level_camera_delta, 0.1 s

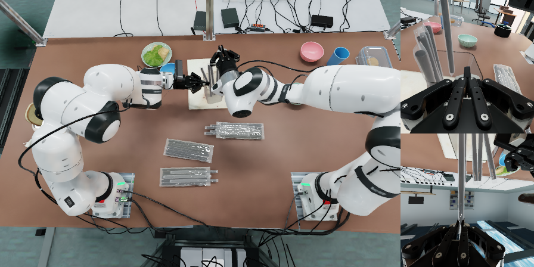R 69 694 624, -18 16 97, -98 1 -18, 9. L 8 860 554, 98 21 4, 8 -18 -98, 0. Camera 1051, -3 95 31, 100 3 0

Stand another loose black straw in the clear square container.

R494548501501500500491 L499515499500500502501
